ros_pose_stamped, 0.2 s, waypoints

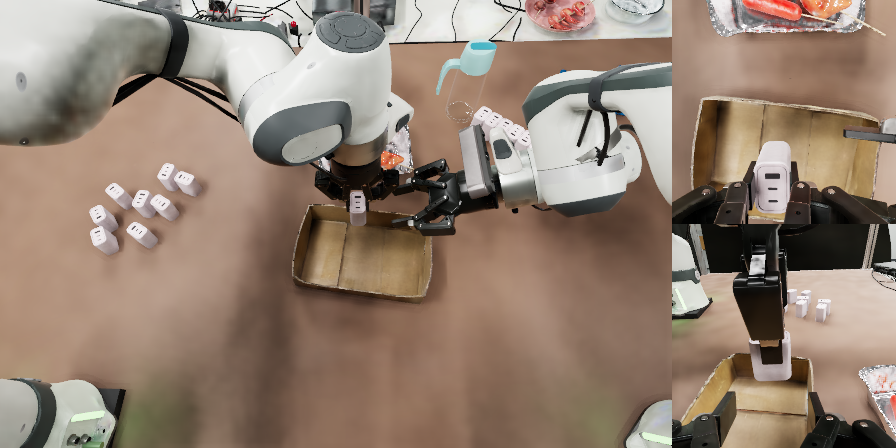R 368 -63 158, 0 91 -42, 100 -1 -3, 64. L 366 8 172, 1 -2 -100, 0 -100 2, 29. Camera 7 0 782, 46 7 -89, 4 -100 -5
right_pose: {position: {x: 0.3676, y: -0.0632, z: 0.1579}, orientation: {x: -0.604, y: -0.588, z: -0.374, w: 0.387}}
right_gripper: {position: 0.0636}
left_pose: {position: {x: 0.3660, y: 0.0079, z: 0.1721}, orientation: {x: 1.000, y: 0.001, z: 0.007, w: 0.010}}
left_gripper: {position: 0.0288}

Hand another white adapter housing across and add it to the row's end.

right_pose: {position: {x: 0.3676, y: -0.0434, z: 0.1583}, orientation: {x: -0.596, y: -0.603, z: -0.373, w: 0.377}}
right_gripper: {position: 0.0639}
left_pose: {position: {x: 0.3657, y: 0.0052, z: 0.1722}, orientation: {x: 1.000, y: 0.003, z: -0.002, w: 0.001}}
left_gripper: {position: 0.0000}
